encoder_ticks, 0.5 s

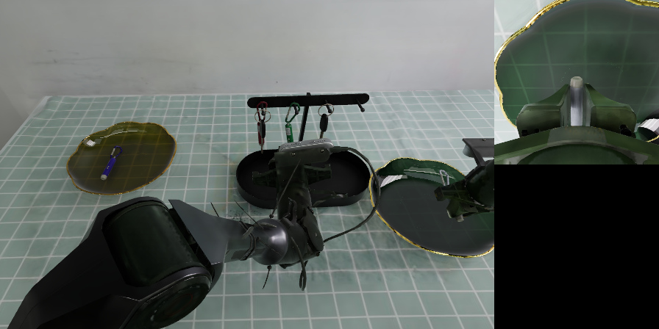R joints -13 101 -60 5 42 -17, 346 -367 55, 21 -1 -98, 1 100 0, 13. L joints -56 136 -85 -64 -61 27, 462 -59 100, 99 -5 -10, 4 99 -16, 26. Camera 8 23 527, 70 1 -71, 0 -100 -1
1897,3199,1368,2108,2525,1857,13,1407,3596,1084,1321,1359,2359,26

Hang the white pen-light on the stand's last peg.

1959,3043,1539,2248,2257,1824,0,1477,3372,1347,1433,1571,2332,34
